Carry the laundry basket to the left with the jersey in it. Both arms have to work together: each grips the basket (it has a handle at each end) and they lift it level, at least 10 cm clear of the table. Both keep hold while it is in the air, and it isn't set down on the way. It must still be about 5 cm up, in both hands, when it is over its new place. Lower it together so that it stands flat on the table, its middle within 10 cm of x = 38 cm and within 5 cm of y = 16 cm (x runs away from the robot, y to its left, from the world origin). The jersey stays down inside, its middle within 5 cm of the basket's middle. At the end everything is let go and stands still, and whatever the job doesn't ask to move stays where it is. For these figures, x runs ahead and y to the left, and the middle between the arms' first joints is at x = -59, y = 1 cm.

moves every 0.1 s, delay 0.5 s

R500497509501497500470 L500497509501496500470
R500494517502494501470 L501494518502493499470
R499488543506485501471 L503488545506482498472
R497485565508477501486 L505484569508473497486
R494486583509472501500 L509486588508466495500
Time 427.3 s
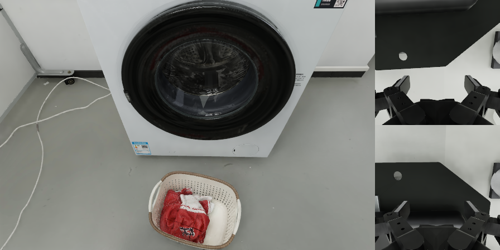C552 R564657166503600498500498400085e562573048 L439659169498600500495500400085e437573051

R492490593508471500500 L512490598507464493500
R490496597507471498500 L516497603506465492500
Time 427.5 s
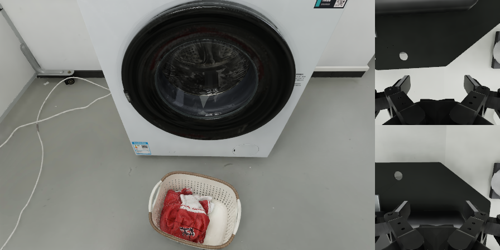C552 R564656167503600500501500400069e562572048 L440658170499600501496501400069e437573051

R488500599507471497500 L517501604506465490500
R485504599508472496500 L519505604506466489500
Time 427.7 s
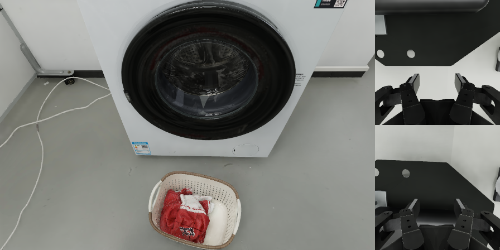C552 R564653173502600507511506401055e563571051 L439654177499600508507508401055e438572054

R482506598509473496500 L520506604506467488500
R480509596510474496500 L520509603507468487500
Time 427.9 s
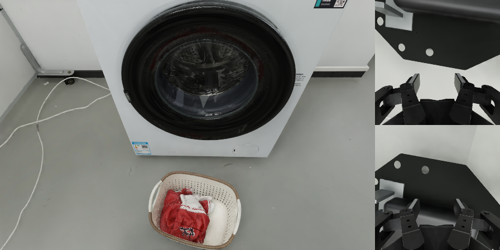C552 R562649185500599514526514404055e564569058 L440650190499599515525514404055e439569062

R478512595510474496500 L521511603507469486500
R476515595511475496500 L521514603508471486500
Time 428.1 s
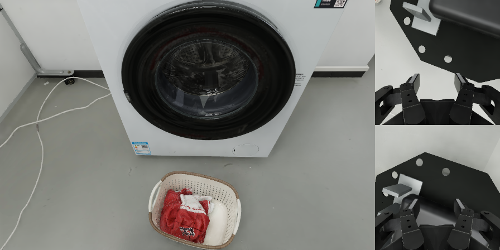C552 R560648199499598519540518410055e565566068 L442649204500598520542518411055e440566073

R475518595511476495500 L520517603508472486500
R475522595512478495500 L520521603508473486500
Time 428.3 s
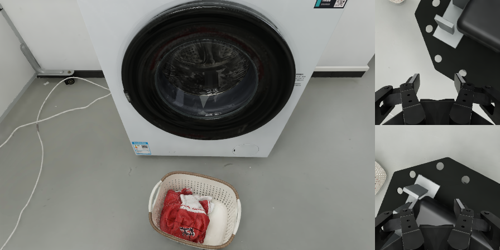C552 R558647212498597525553522418055e565565079 L445649218501597524557520420055e440565085

R475525595512479495500 L519524603508474487500
R475528595512481494500 L520528603508476487500
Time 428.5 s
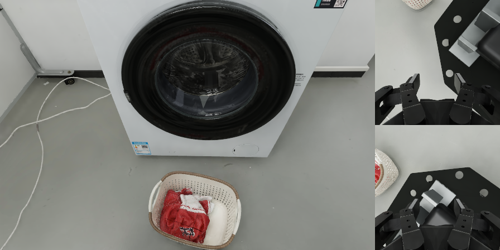C552 R555648225497595530564525427055e563565090 L448649232503595530570519431055e440565097

R475531594512482494500 L521530603508478487500
R475535594513484495500 L519535603509480488500
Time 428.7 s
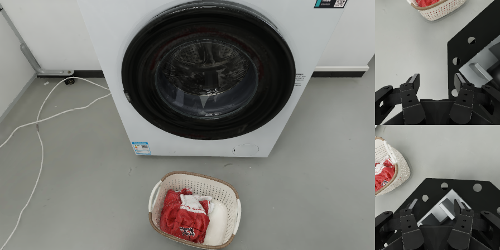C552 R551649238495593536574528438055e562566100 L451650246505593535580517442055e439567108

R477538594513485496500 L517538603509482489500
R481543593513490498500 L515543601510487491500
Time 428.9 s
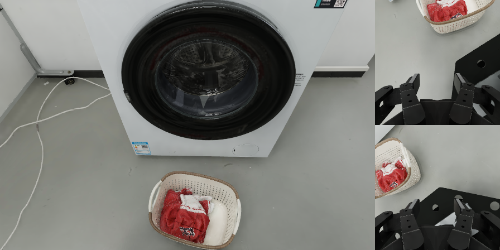C552 R548652251494591542581529449055e560569110 L453652259507591540588513454055e439571119

R485546592513493500500 L515546601511491494500
R490547586512496502500 L512547593511495496500
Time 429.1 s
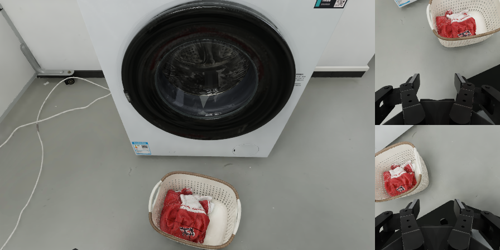C552 R545654260494589546585529456055e559572118 L456655269508590544592510463055e439575127

R493546579511498503500 L510547586511497497500
R497537563509499503500 L506538568509498498500
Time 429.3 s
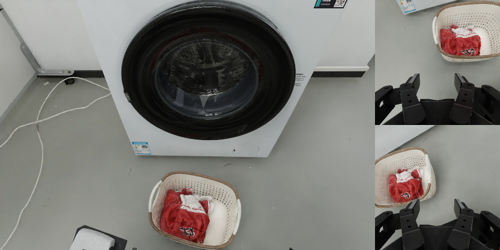C552 R540660275492585552590528468055e556580130 L459660285510586550597503474055e440585140

R499527548507499503500 L504529552508498499500
R500514532505499502500 L502517534505498500500
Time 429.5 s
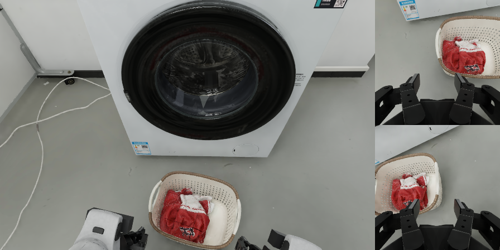C552 R537666286491582557592529473055e555588140 L461666298511584554598501479055e441595150

R500505520503499502500 L502507520503499500500
R500499512502500502500 L501501511
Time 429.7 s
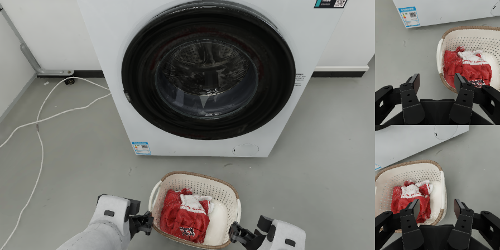C552 R536673297490579561592530476055e555597148 L463672309512581557598500480055e442607158

R499499507 L501500506
R499502505 L500502504
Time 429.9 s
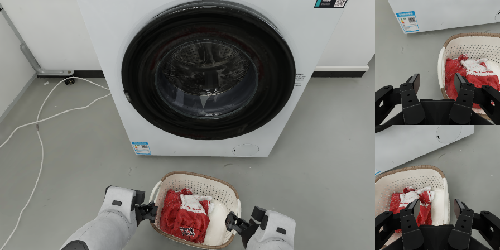C552 R536678304489577563592532477055e555605154 L463678317513578561598499481055e443618164

R499504504 L501505503
R500505503 L501506503
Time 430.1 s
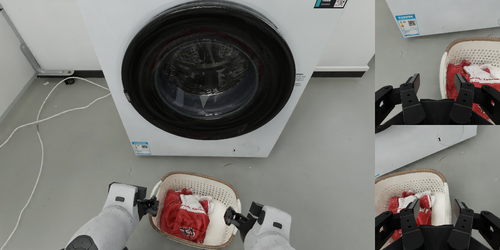C552 R536680307489576565592532478055e555609156 L464680320513577562598499481055e444624166

R500505503 L500506503
R501503503 L500504502
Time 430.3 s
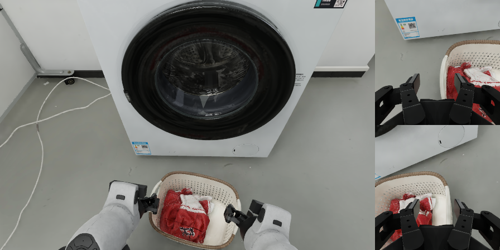C552 R536678308489575565592533478055e555610156 L464679321513576563598499481055e444626166

R501501502
hold
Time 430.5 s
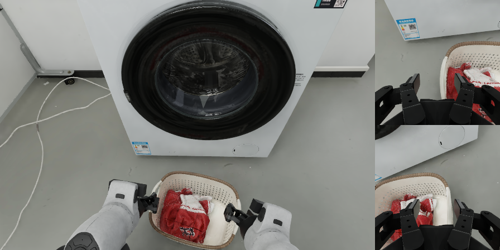C552 R536678308489575566592533478055e555610156 L464678321513577563598499481055e444626166

L499497499
L499497499
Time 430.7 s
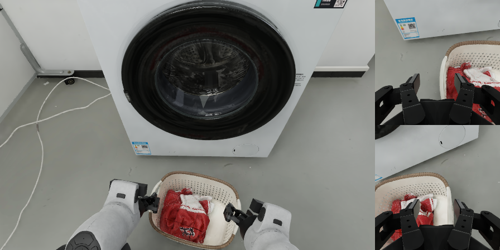C552 R536679308488575565591534478055e555611157 L464680322513577563598499481055e444628167

L499499499
hold
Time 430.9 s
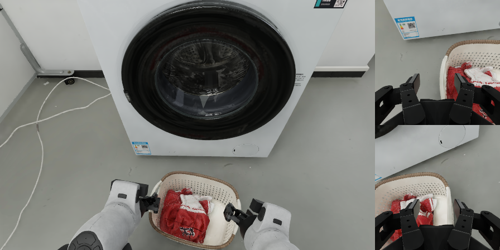C552 R536680309488575566591534478055e555612157 L464681322513577563598500481055e444629167

hold
hold
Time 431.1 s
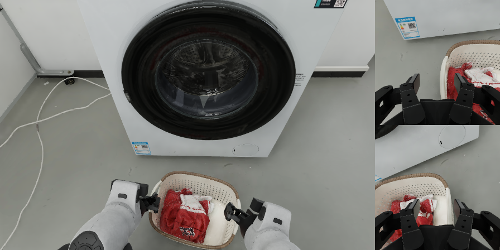C552 R536680309488574566591534478055e555612157 L464680322512577563598500481055e444629167

hold
hold
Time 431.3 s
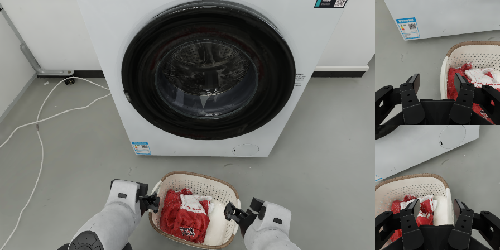C552 R536680309488575566591534478055e555612157 L464680322512577563598500481055e444629167

R503510497499499500500 L503510498
R506520496498499500500 L507521497
R507532496497499501500 L507534497
R507541497497499501500 L507544499
R504537498 L504539501
R502528500 L502532502
R499514502 L501518503
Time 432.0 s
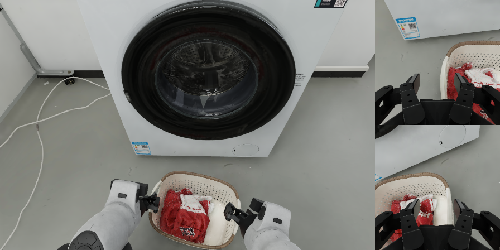C552 R536681309487575565592534479055e555612157 L464681322512577563598500481055e445630167

R498504503 L500506504
R498499504 L500500504
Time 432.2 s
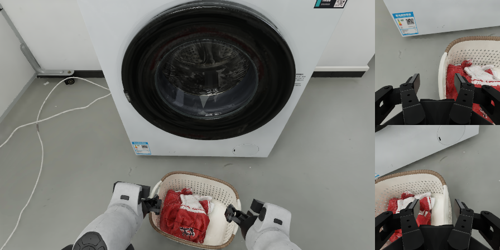C552 R537686308487576563592534478055e556614158 L465686321512578561598499481055e445631167

R499498504 L501498504
R500499504 L501498504
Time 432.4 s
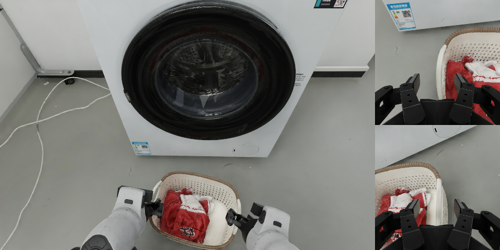C552 R538692307486578561592533478055e557616159 L466693321512578561598499481055e445633168

R500499503 L501499504
R500500503502501500460 L501500503502500500460
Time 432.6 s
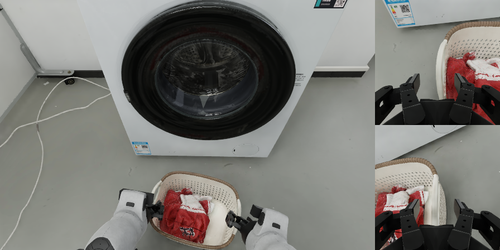C552 R538693307486578561592534478055e557617159 L466695321512578561598499481055e445634168

R500501502501500500460 L501501502502500500460
R500502501500500500460 L500502502501500500460
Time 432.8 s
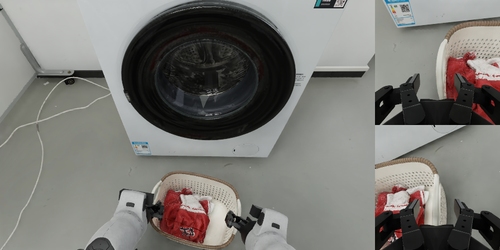C552 R538693307486578561592534478055e557617159 L466695321512578561598499481055e445634168

R499502501500500500461 L500502501501500500460
R500500501500500500476 L500502501500500500475
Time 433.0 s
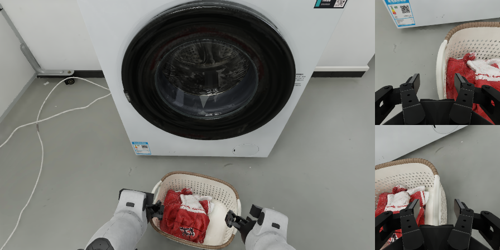C552 R538692308486577562592534478055e557617159 L466694321512578562598500481055e445635168

R501499501500500500487 L498501501500500500487
R502500501500500499490 L498501500500501501489
